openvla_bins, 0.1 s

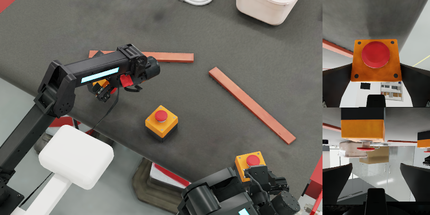R 248 183 1405, -9 -60 80, -99 10 -3, 84. L -180 -83 1619, -54 4 84, -60 69 -41, 77. Camera 1350, 0 -58 -81

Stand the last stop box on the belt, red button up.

128 128 128 128 128 128 255 128 128 128 128 128 128 178
